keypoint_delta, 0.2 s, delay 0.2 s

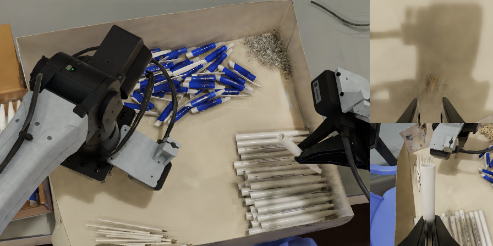R 138 682 171, -83 53 -17, -4 25 97, 8. L -114 829 206, -2 100 -3, -39 -3 -92, 22. Camera 856, 0 96 29, 100 0 0

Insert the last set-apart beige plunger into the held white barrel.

R500500500500502508500498492 L498513503490498493503501496
